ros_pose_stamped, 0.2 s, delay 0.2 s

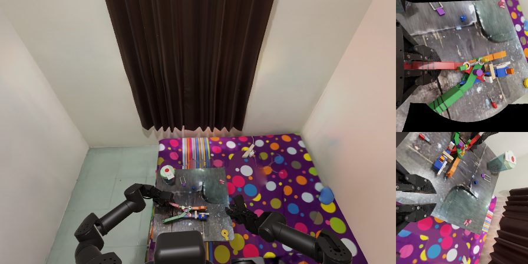R 388 -260 154, 56 32 -76, 50 -87 -1, 21. L 443 86 43, -2 -51 -86, -95 27 -13, 16. Camera -40 -46 1335, 65 -2 -76, 0 -100 2
right_pose: {position: {x: 0.3875, y: -0.2596, z: 0.1535}, orientation: {x: -0.908, y: -0.240, z: -0.330, w: 0.091}}
right_gripper: {position: 0.0210}
left_pose: {position: {x: 0.4431, y: 0.0862, z: 0.0433}, orientation: {x: 0.570, y: -0.778, z: 0.205, w: 0.165}}
left_gripper: {position: 0.0161}

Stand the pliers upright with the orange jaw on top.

right_pose: {position: {x: 0.3877, y: -0.2597, z: 0.1536}, orientation: {x: -0.908, y: -0.239, z: -0.330, w: 0.092}}
right_gripper: {position: 0.0206}
left_pose: {position: {x: 0.4434, y: 0.0803, z: 0.0719}, orientation: {x: 0.504, y: -0.809, z: 0.288, w: 0.092}}
left_gripper: {position: 0.0000}
